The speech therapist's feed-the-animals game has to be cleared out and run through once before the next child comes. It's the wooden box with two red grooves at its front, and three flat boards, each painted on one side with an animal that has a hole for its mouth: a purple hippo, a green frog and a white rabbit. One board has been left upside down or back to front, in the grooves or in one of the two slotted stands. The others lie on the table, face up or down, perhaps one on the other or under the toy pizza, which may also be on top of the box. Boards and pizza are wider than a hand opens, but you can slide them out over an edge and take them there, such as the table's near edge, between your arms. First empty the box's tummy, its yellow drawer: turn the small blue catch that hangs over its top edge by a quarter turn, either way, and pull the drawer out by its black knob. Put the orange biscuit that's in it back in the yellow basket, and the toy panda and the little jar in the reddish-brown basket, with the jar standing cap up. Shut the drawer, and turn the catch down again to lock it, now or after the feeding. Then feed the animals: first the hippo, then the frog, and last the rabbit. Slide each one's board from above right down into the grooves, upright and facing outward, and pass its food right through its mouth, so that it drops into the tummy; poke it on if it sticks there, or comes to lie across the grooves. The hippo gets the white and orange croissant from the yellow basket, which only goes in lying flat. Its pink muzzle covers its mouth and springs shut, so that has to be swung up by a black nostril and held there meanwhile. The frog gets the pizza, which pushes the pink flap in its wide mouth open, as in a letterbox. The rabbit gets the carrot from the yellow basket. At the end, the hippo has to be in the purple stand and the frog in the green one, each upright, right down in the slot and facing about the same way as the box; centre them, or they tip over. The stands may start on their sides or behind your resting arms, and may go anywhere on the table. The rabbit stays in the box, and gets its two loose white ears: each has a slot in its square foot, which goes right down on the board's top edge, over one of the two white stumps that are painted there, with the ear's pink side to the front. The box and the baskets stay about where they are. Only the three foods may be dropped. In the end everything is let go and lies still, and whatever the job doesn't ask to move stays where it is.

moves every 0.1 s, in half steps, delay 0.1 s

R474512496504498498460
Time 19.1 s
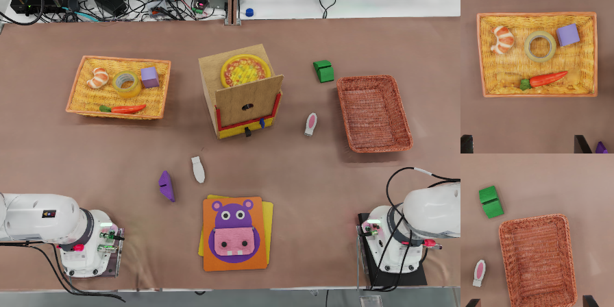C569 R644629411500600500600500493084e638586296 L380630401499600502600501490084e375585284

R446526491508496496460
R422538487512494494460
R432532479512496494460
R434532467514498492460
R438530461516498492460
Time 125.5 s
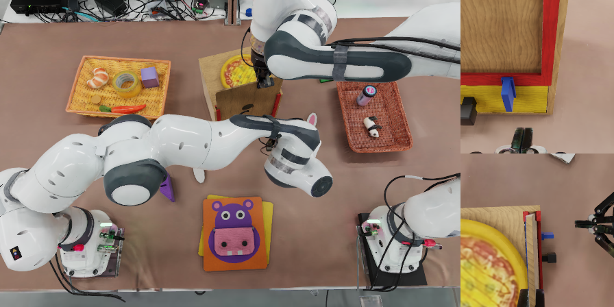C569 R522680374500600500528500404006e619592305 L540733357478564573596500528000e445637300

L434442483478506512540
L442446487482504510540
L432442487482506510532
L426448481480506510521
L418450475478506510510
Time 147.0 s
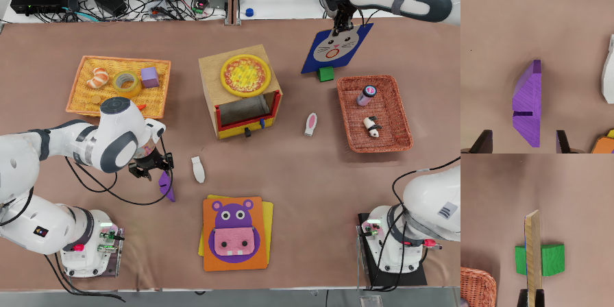C569 R596698443502600501479500598006e647612336 L438726314506598480596500528056e377585256

R496504504
R498500504
R498498504
R498498504
R498498504
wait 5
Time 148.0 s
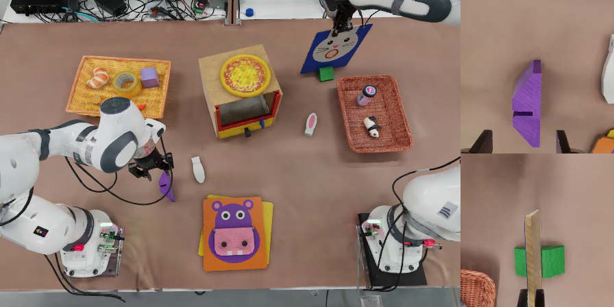C569 R596698443502600501479500598006e647613337 L438726314506598480596500528056e377585256

hold
hold
hold
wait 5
R504500498498500500534 L500510498
R504500498498500500534 L500522496
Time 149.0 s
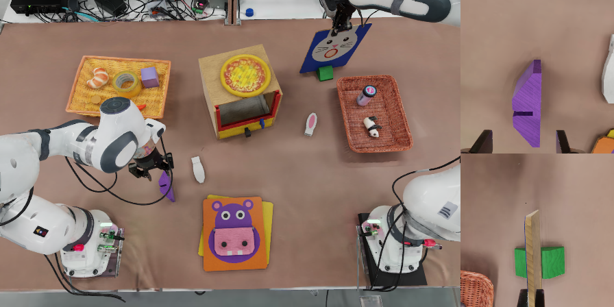C569 R596698444501600501479499598006e647613337 L438726314506598480596500528056e377585257

R502500498498500500534 L500534494
R502502496498500500523 L502542496
R500504496498498500510 L500548496
R498506496 L498550496
R498476496 L496550496
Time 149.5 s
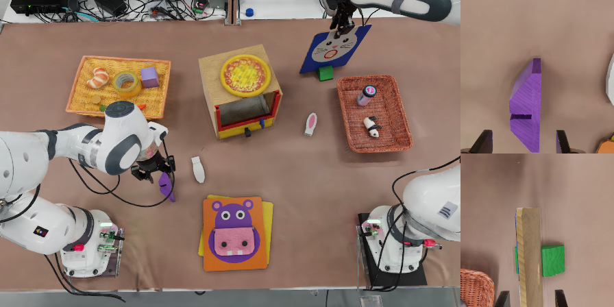C569 R596698444502600500479500598039e647613337 L439732312505597478596501529056e380584263

R498444498 L494548496504502498500
R498420498 L494546496
R498410498 L492542494
R500420496 L490536494
R500444492 L490538494
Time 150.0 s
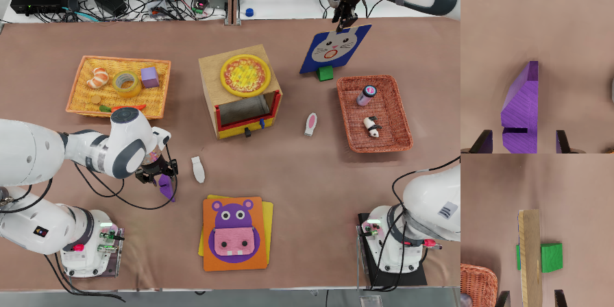C569 R596689445502600500479500598039e647613337 L439738312506597478596501528056e384584271

R500468490 L490540494506502500500
R498482488 L488532496506502500500
R500488486 L488532494506502500500
R500490486 L490530496506502500500
R500490488 L490528496506502500500
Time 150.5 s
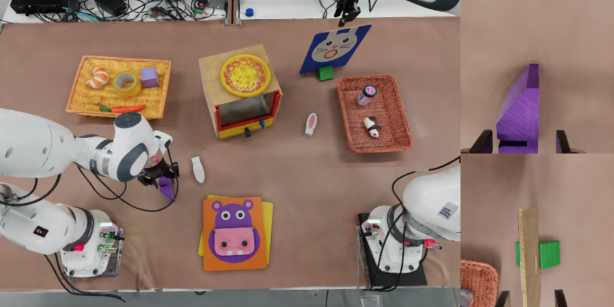C569 R596685445502600501479500598039e646612336 L439744311506597478596501528056e388585278

R500490488 L490522496506502500500
R502490488 L492522496506502500500
R504494492 L492520496506502500500
R504498492 L494522496506502500500
R504504494 L494520496506502500500
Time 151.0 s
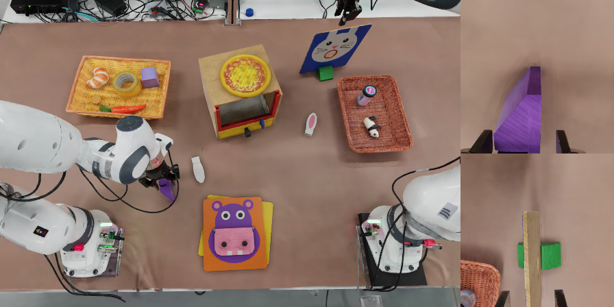C569 R596682444501600500479500598039e645611335 L439747310506597477596501528056e390586283

R502508496 L494516498506502500500
R500506498 L494510498506502500500
R498504502 L496506500506502498500
R498502504 L496504502506502498500
R498500504 L496502502506502498500
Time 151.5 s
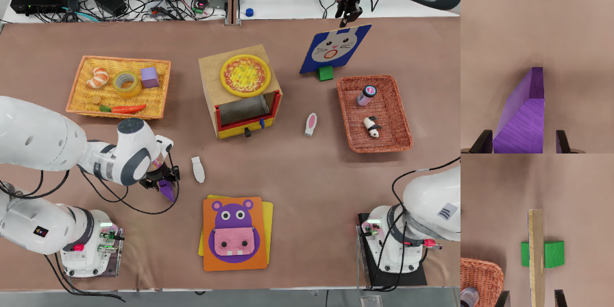C569 R596684443502600499478501598039e645610335 L439749310506597478596500528056e391586285

R498500504 L494504498506502500500
R498500504 L492504496
R498500504 L490502496
L492500498
L494498500
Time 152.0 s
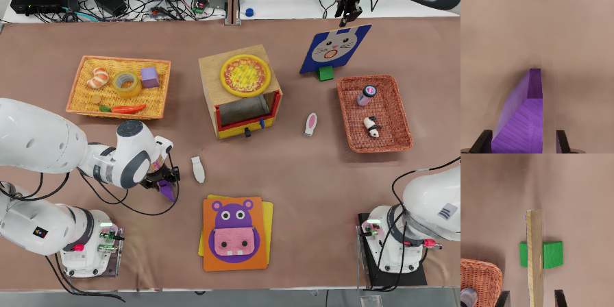C569 R596683443502600500478500598039e645610335 L439750310506598480596500527056e391586285

hold
hold
L500496502
L500496502500500500460
L500496502500500500460
L500496502500500500460
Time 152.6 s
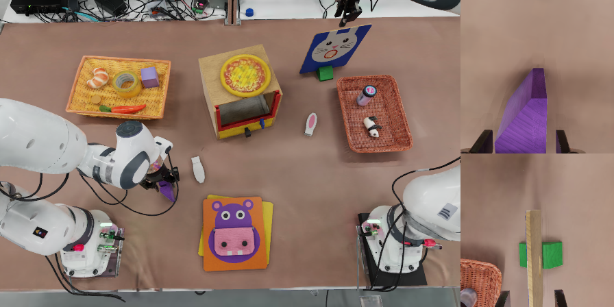C569 R596683443502600500478500598039e645610335 L438750310506598480596500527041e391586285

L500496502500500500460
L500496502500500500464
L500496502500500500464
L500496502500500500464
hold
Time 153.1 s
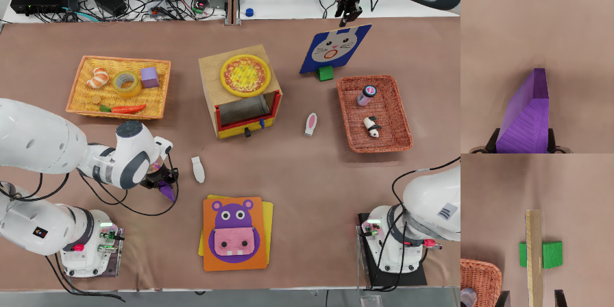C569 R596683443502600500478500598039e645610335 L438750310506598480596500527036e391586285

hold
hold
hold
hold
hold
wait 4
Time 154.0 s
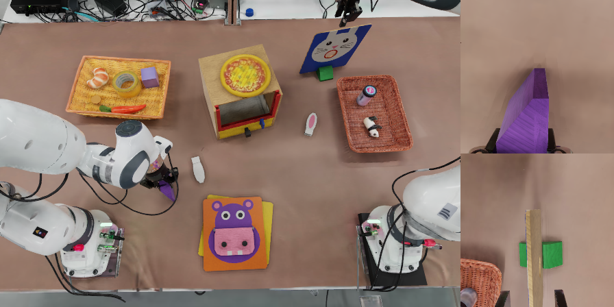C569 R596683443502600500478500598039e645610335 L439749310506598480596500527036e391586284

hold
hold
R476488486502496502540 L500472502
R452476473504490504540 L500442504
R432466459504484506540 L500414506
